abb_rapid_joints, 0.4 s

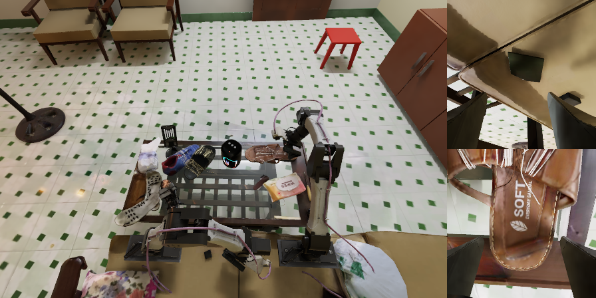R joints -2 143 129 -80 -25 -93, 468 -287 143, -5 43 -90, 100 2 -5, 87. L joints -91 121 68 -37 0 32, 17 -8 47, 1 2 -100, -84 54 0, 68. Camera -134 7 1047, 55 3 -83, 4 -100 -2
T_ROB_R: MoveAbsJ [-2.1,142.8,128.7,-80.2,-24.9,-93.3], vmax, fine, tool0;
T_ROB_R: g_MoveTo 87.0;
T_ROB_L: MoveAbsJ [-90.5,121.5,68.0,-37.4,-0.4,32.2], vmax, fine, tool0;
T_ROB_L: g_MoveTo 68.4;

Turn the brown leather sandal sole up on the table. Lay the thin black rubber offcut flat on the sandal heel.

T_ROB_R: MoveAbsJ [-2.3,139.3,124.6,-76.7,-24.9,-90.6], vmax, fine, tool0;
T_ROB_L: MoveAbsJ [-90.8,121.8,67.0,-36.0,-0.4,32.0], vmax, fine, tool0;
T_ROB_L: g_MoveTo 67.2;
